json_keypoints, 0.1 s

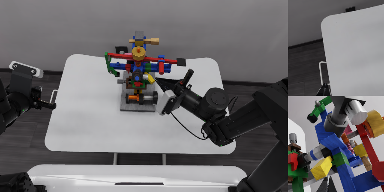R 332 -59 203, 60 80 0, 40 -30 87, 0. L 302 317 185, 79 -5 -60, -20 -96 -19, 0. Camera 0 -1 700, 48 -2 -88, 1 -100 3
{"right": {"points": [260.0, -154.2, 202.9, 328.5, -55.6, 194.5, 336.4, -61.6, 211.8]}, "left": {"points": [206.8, 322.4, 258.0, 300.2, 307.4, 183.5, 304.2, 326.6, 187.4]}}

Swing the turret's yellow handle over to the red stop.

{"right": {"points": [251.4, -142.1, 202.6, 325.2, -47.3, 194.3, 332.9, -53.8, 211.5]}, "left": {"points": [206.8, 322.5, 258.1, 300.2, 307.4, 183.6, 304.3, 326.6, 187.5]}}
